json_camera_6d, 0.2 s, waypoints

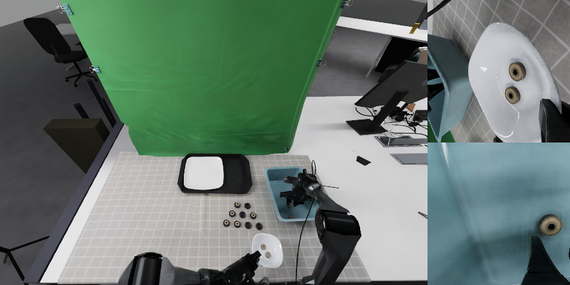R 400 312 909, 1 70 71, 99 10 -12, 29. L 170 471 710, 64 17 75, -54 79 28, 3. Camera 923, -2 -69 -72
{"right": {"position": [0.400, 0.312, 0.909], "rotation": [0.160, -0.706, 0.690, 0.987, 0.104, -0.122], "gripper": 0.029}, "left": {"position": [0.170, 0.471, 0.710], "rotation": [0.546, 0.583, -0.602, -0.538, 0.794, 0.282], "gripper": 0.003}}

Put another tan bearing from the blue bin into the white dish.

{"right": {"position": [0.399, 0.315, 0.909], "rotation": [0.161, -0.702, 0.694, 0.987, 0.099, -0.129], "gripper": 0.028}, "left": {"position": [0.169, 0.472, 0.710], "rotation": [0.546, 0.581, -0.603, -0.535, 0.796, 0.282], "gripper": 0.000}}
